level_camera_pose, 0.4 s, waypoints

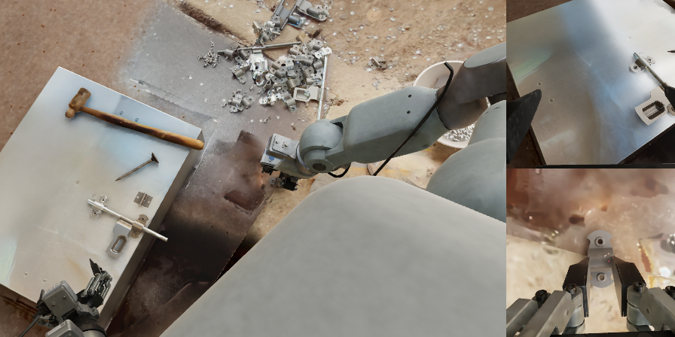R 67 1185 363, -23 97 6, 26 1 97, 19. L -358 969 109, -46 59 67, 82 -1 57, 101. Camera 1200, 0 95 32, 100 0 0
R517796341477597506526501597019 L411742277454559567582499557101

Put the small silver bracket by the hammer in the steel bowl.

R517786341477597506526501597000
